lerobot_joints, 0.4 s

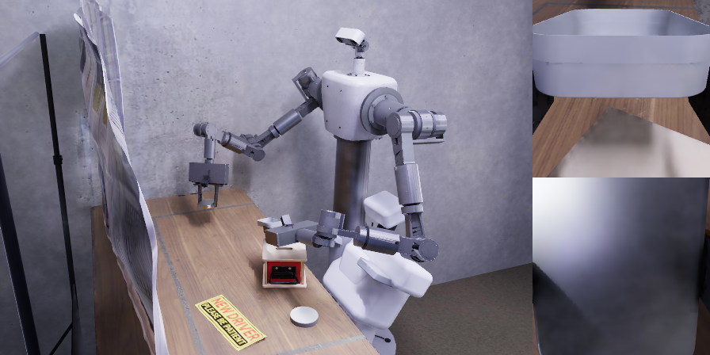R joints 145 -82 -106 -69 33 109 -35, 563 -218 103, 14 25 -96, 81 -59 -4, 63. L joints -93 -63 101 -107 -96 69 70, 437 245 178, 14 -95 -27, -99 -14 -1, 58. Camera 994 1674 924, -32 -88 -34, -94 35 0
{"right_j1.pos": 144.7, "right_j2.pos": -82.5, "right_j3.pos": -105.7, "right_j4.pos": -68.7, "right_j5.pos": 32.7, "right_j6.pos": 108.5, "right_j7.pos": -34.7, "right_grip.pos": 67, "left_j1.pos": -93.0, "left_j2.pos": -62.8, "left_j3.pos": 101.4, "left_j4.pos": -107.2, "left_j5.pos": -95.5, "left_j6.pos": 68.9, "left_j7.pos": 69.5, "left_grip.pos": 61}

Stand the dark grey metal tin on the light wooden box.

{"right_j1.pos": 143.4, "right_j2.pos": -80.5, "right_j3.pos": -107.7, "right_j4.pos": -61.1, "right_j5.pos": 26.8, "right_j6.pos": 102.7, "right_j7.pos": -31.2, "right_grip.pos": 24, "left_j1.pos": -86.5, "left_j2.pos": -60.3, "left_j3.pos": 92.7, "left_j4.pos": -101.7, "left_j5.pos": -104.3, "left_j6.pos": 73.5, "left_j7.pos": 80.3, "left_grip.pos": 18}
